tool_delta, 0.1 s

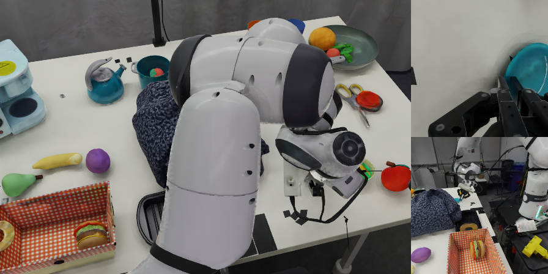R 287 944 694, 1 89 46, 1 -46 89, 10. Camera 965, 0 75 66, 100 0 0

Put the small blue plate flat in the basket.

R501503491500500500490
